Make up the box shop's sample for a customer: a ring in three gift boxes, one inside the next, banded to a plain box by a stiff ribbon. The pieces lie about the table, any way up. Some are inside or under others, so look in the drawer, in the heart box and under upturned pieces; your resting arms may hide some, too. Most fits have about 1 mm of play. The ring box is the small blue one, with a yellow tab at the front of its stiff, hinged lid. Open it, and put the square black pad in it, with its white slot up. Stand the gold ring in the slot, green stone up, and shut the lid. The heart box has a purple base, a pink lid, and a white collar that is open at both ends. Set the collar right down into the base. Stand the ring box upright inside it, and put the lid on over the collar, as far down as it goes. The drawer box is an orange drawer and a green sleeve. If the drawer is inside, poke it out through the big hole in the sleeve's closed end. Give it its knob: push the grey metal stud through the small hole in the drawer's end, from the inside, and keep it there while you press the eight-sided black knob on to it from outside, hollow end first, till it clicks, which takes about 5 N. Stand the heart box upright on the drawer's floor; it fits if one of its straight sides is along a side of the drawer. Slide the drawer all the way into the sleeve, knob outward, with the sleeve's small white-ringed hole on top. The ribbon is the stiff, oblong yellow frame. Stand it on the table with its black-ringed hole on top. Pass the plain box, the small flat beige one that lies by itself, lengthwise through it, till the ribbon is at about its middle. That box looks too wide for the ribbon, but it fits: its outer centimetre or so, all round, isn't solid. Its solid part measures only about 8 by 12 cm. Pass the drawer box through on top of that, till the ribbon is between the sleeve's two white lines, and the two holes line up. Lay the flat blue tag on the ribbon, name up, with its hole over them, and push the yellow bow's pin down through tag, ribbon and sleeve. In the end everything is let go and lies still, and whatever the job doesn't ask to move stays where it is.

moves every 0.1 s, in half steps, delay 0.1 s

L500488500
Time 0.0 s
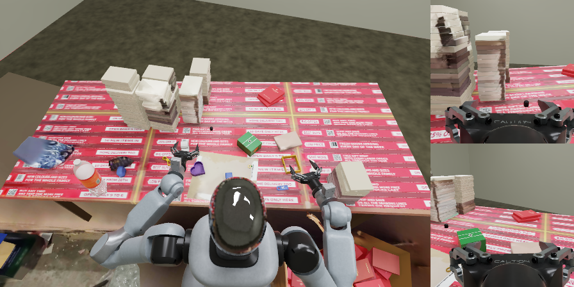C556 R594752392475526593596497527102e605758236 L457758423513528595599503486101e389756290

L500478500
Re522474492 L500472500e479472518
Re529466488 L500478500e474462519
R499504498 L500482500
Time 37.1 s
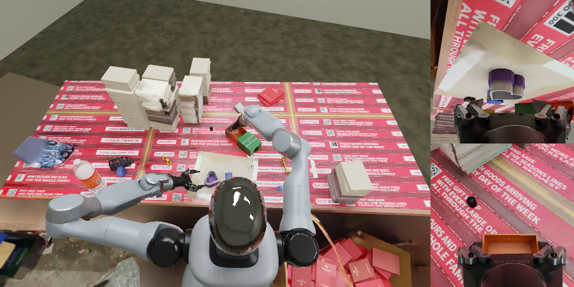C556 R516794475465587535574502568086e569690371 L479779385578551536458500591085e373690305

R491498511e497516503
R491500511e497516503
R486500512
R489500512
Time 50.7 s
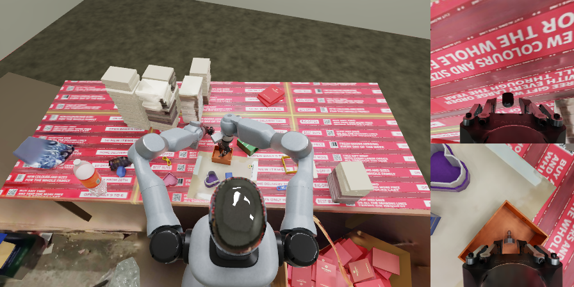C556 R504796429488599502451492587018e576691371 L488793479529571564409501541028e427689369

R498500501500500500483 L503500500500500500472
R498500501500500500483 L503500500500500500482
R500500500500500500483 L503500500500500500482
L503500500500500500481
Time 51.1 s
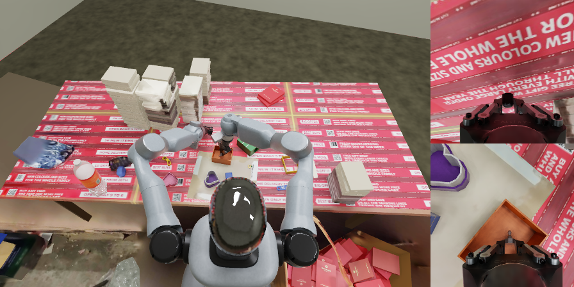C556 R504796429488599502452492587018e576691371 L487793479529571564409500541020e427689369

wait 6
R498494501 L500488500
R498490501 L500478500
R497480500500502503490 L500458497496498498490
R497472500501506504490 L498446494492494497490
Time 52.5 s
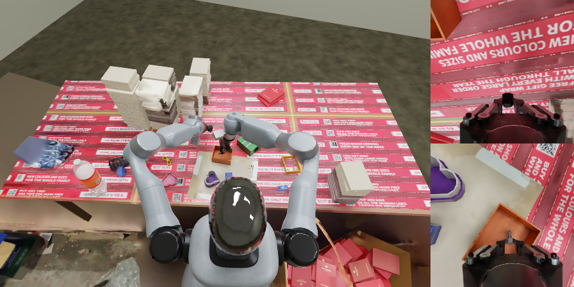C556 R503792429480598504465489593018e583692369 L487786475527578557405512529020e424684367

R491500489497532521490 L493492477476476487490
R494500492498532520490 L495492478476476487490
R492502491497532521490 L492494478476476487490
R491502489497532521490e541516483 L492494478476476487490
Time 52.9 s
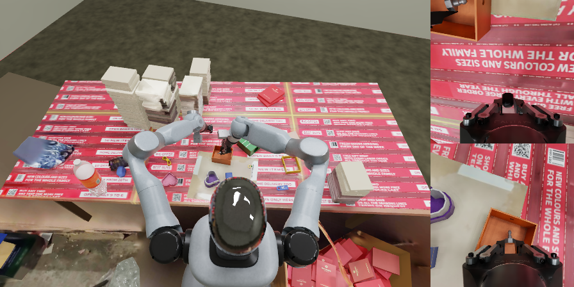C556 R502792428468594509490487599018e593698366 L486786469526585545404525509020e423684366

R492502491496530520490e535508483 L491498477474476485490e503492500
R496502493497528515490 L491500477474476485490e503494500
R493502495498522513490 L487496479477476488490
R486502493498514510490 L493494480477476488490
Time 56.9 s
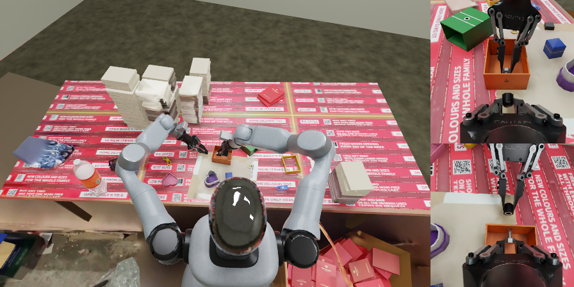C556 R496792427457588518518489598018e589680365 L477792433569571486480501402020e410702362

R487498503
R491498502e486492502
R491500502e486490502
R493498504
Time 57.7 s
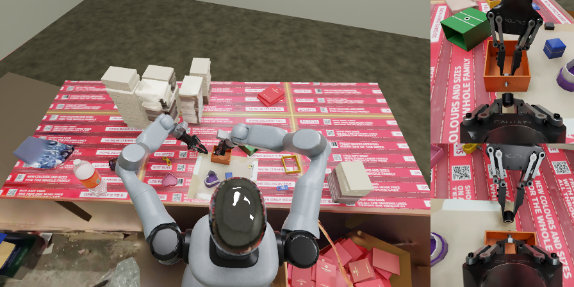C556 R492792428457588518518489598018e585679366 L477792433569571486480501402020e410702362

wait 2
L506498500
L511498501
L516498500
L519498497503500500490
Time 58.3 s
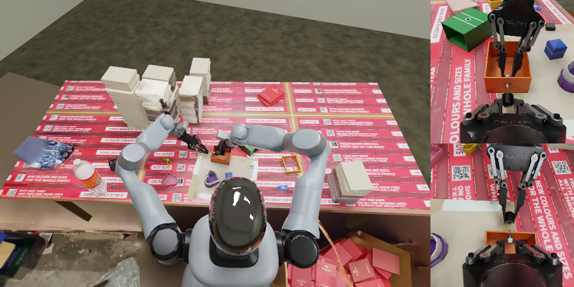C556 R492792428456588518518489598018e585679366 L478792433569571487480501402020e410702362

L519498497
L509500495
L502502496
hold
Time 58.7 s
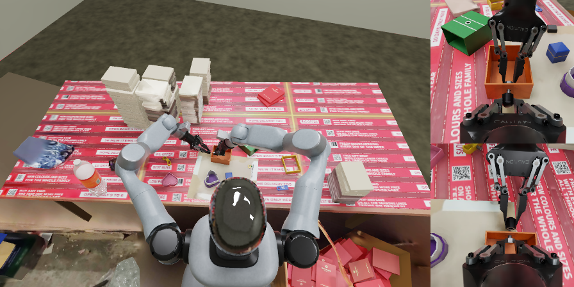C556 R492792428456588517518489598018e585679366 L481791433569571488480502402020e410701361

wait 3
L500502500
L502502499
L504502499
L506502498
L509502498
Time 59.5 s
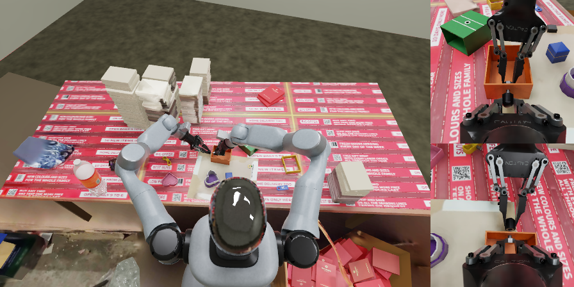C556 R492792428456588517518490598018e585679366 L481791433569571488480502402020e410701361

L512502495
L515500495
L515500495
L510500499
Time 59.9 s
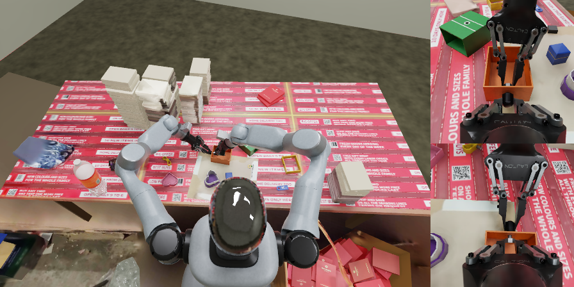C556 R492792428457588517518490598018e585679366 L483792432569571488480502402020e410701361

L506500498
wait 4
R496498501 L506498498
R492496499 L509498498
R489494499 L510498497
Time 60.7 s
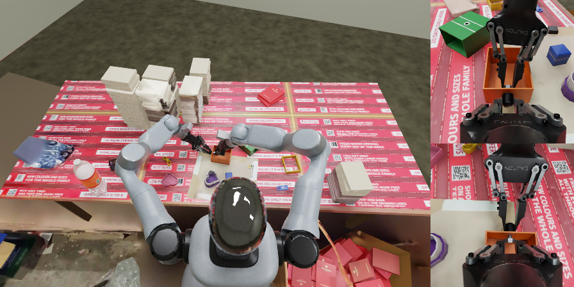C556 R492792428457588517518490598018e585679366 L483792432569571488481502402020e410701362

R486494499 L512496495
R483492499 L515494495
R483492499 L513496497
R482490497 L515494495
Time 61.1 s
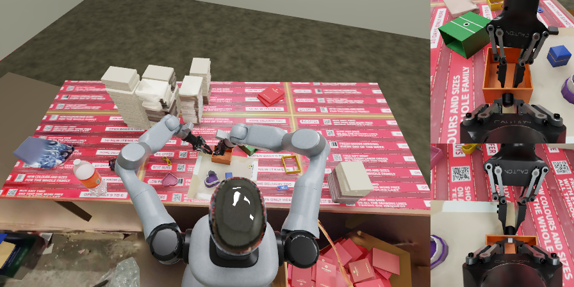C556 R492792428457589517519490598018e584679366 L484791432569572488481502402020e410700362

R479488497 L517494496
R479488497 L517494496
R479490497 L516494494
R480490498 L516494494
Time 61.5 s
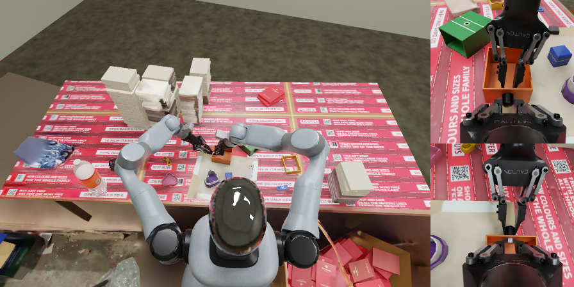C556 R492792428458589518519490598018e584679366 L484791432568572488481502402020e410700361

R482490497e488490502 L515494495
R486494499e492492499 L510496497
R492496499 L506498498
R497500500 L502500499
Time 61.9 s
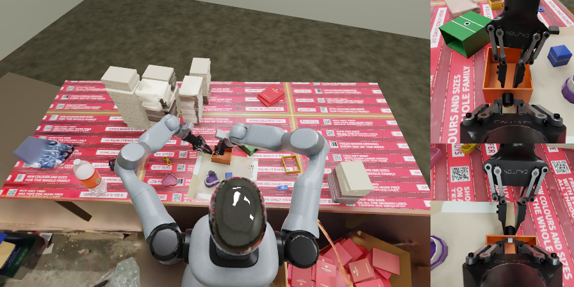C556 R492792428457589518519490598018e583678366 L484791432568572488481502402020e410700361

R503504500 L500504500
hold
hold
hold
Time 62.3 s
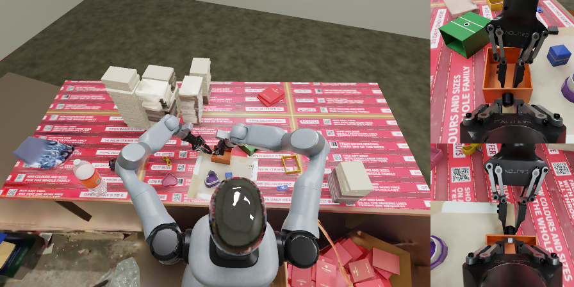C556 R491792428456588518518489598018e583678366 L484792432569571488480502402020e410701362

hold
R502500499500500500514
hold
hold
R500500500500500500494
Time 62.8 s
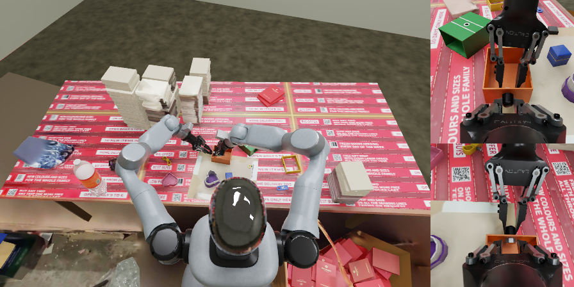C556 R492792428456588517518490598028e584678366 L484792432569571488480502402020e410701362

R500500500500500500491
R500500500500500500493
hold
hold
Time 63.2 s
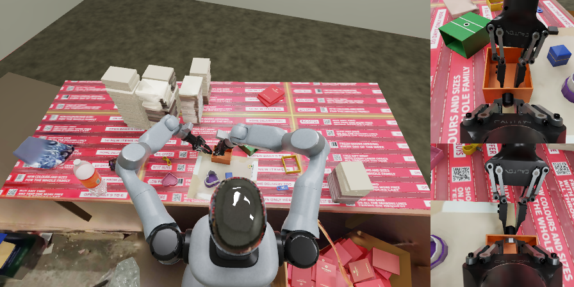C556 R492792428456588517518490598021e584678366 L484792432569571488480502402020e411701362

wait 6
L497500500
L494500502
L490500503
L488500505
L490500503
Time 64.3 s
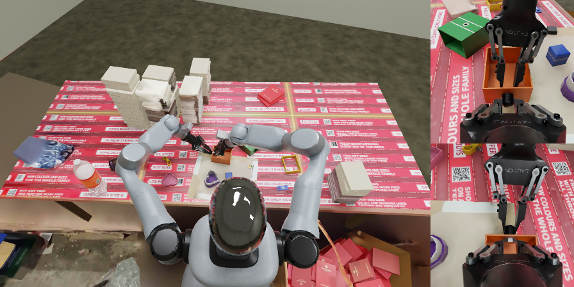C556 R492792428456588517518490598021e584678366 L483792432569571487480502402020e411701362

L493500504
L493500504
L493500504
L494500502
L494500502
L495500504
L497500503
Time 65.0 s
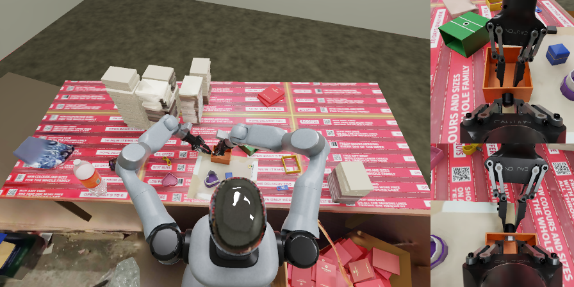C556 R492792428456588517518490598021e584678366 L483792432569571487480502402020e410701362

L497500503
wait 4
L498500501500500500516
L498500501500500500516
L498500501500500500514
hold
hold
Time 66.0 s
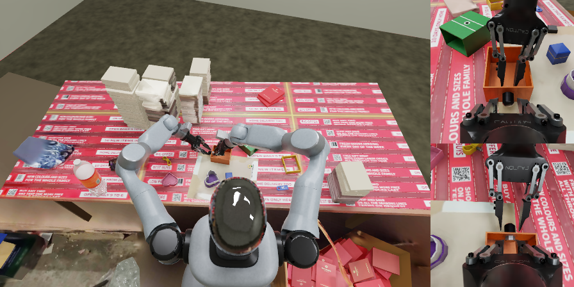C556 R492792428456588517518490598021e584678366 L482792432569571487480502402034e410701362

hold
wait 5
R504490499 L493492501500500500515
R510480497 L486484502500500500515
R530452495 L492462494500500500510
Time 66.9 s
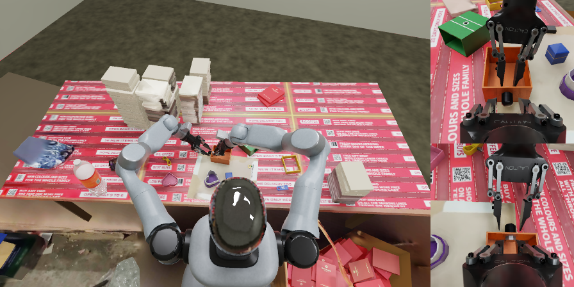C556 R492790428456588517518490598021e586676365 L481791432569571486479501402047e409700361

R544432494 L503442485
R551428498 L527448470
R551440498 L542462459
R553448497 L549470450500504500500
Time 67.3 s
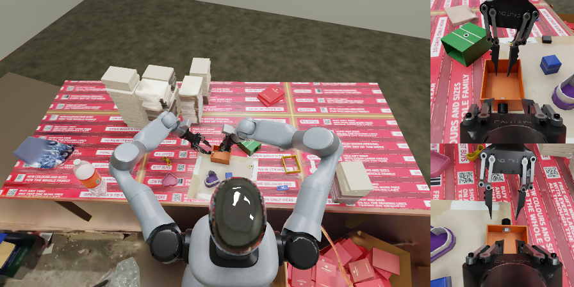C556 R500779427456588517518490598021e591670360 L484782428569571487480502402049e406695359

R534468500e507462478 L531480468e498474494
R537470500e506460476 L534488469e500476497
R550464497 L542490459500502500500
R562452502 L555484448499506498500
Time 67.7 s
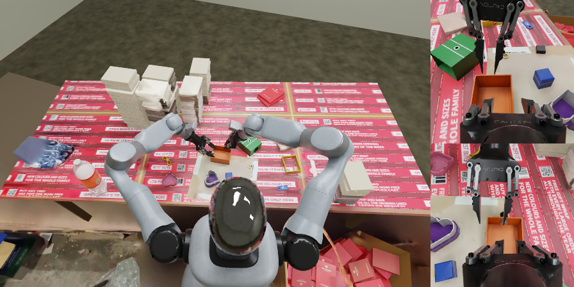C556 R508771426456588517518490598021e595663355 L492779421569571487479502402049e405690357

R538470502 L532490467
R534478500 L535494467
R544478496 L546496461501502502500
R558470503e522476471 L557496446
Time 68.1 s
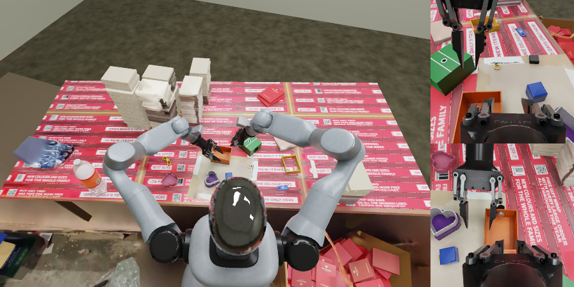C556 R516764426456588517518490598021e600659350 L500777414569571485477502403049e404689356

R534482500e507480481 L535496467
R518492500 L535500465499504498500
R513498497 L544506462
R516496500 L558508448
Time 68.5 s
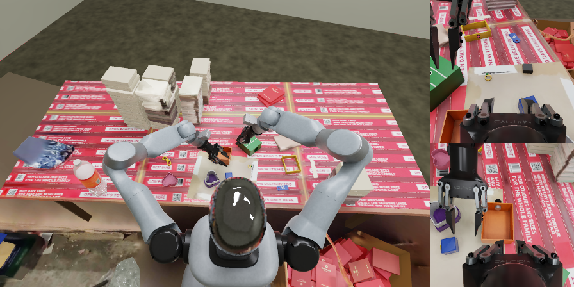C556 R522761426456588517518490598021e603656347 L509777407569571484475502403049e405687356

R511498501 L534506463e514490507
R506500500 L533510464498504501500e516490510
L541518465
L555522448498504501500
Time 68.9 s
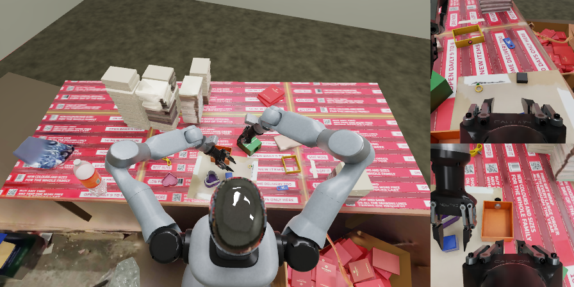C556 R524761426456588517518490598021e603656346 L517779400569571483474502403049e407686358

L533514464
L528518471
L529524475500500500500
Re492492499 L531526466
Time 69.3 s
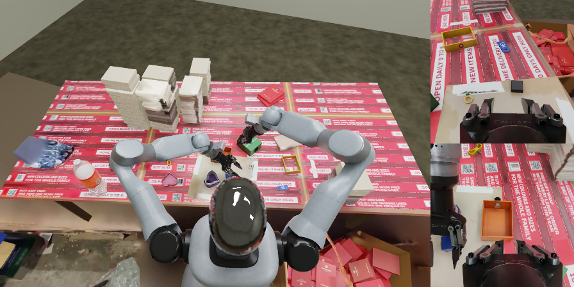C556 R524761426456588517518490598021e603656346 L526784392568571481473501404049e411688361

Re492492499 L525520476500502500500
L519516482
L511510488
L508508491
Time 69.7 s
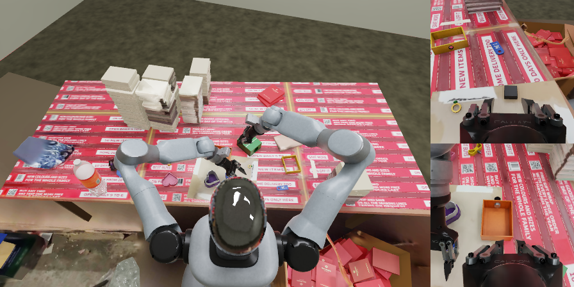C556 R524761426456588517518490598021e603655346 L530787388568570480472501404049e413690363

L509510492
L509512489
L506512492
L506512492
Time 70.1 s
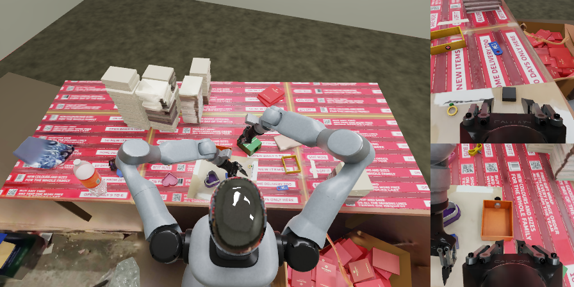C556 R524761426456588517518490598021e603655346 L531789387568570481472501404049e414691363

L508512491500502500500
L505510493
L502504499
hold
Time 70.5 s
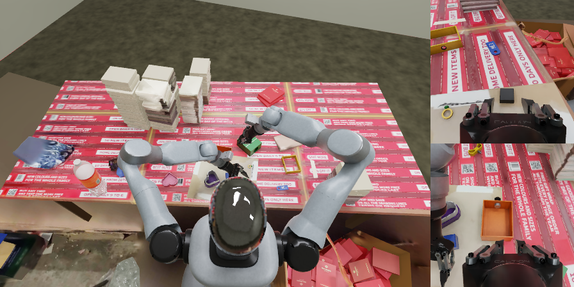C556 R524761426456588517518490598021e603655346 L533790385568570480471501404049e415692364

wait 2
L509512498
L517522496500502500500
L519524492
L513518497
